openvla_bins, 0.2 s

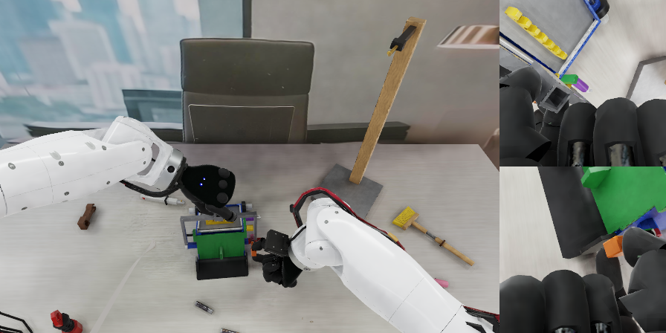R 17 197 712, -71 -26 65, 2 -94 -35, 11, tips -11 -137 188, -4 -152 186, -19 -117 104, -8 -115 99, 5 -116 88. L -68 104 675, 0 70 72, 99 -8 8, 17, tips -13 143 197, -10 162 190, -13 122 113, 1 121 103, 13 122 90. Camera 695, 0 -69 -73

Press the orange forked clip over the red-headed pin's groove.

128 128 128 128 128 128 0 128 128 128 128 128 128 128 128 128 128 128 128 128 128 128 128 128 128 128 128 128 0 128 128 128 128 128 128 128 128 128 128 128 128 128 128 128
